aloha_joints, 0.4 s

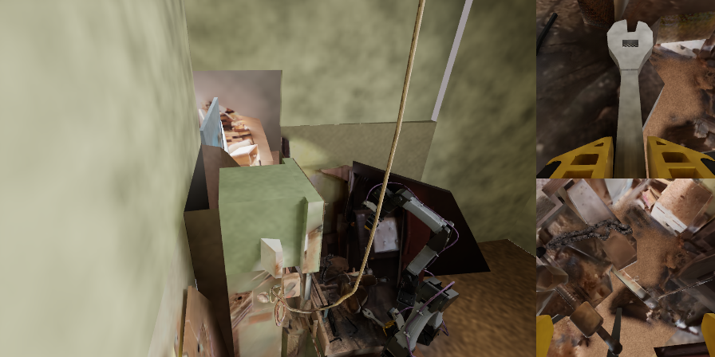R joints -12 76 99 -83 -6 -12, 274 -270 382, 50 0 -86, 2 -100 1, 93. L joints -114 112 30 -21 -53 -105, 51 18 25, 79 -20 -58, -26 -96 -2, 17. Camera 82 961 1201, 52 -73 -44, -81 -58 0
[-1.989, 1.959, 0.524, -0.367, -0.931, -1.830, 0.19, -0.204, 1.330, 1.722, -1.449, -0.104, -0.207, 1.00]

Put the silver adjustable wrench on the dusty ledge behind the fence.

[-2.038, 1.747, 0.504, -0.509, -0.928, -1.781, 0.00, -0.204, 1.330, 1.722, -1.449, -0.104, -0.207, 1.00]
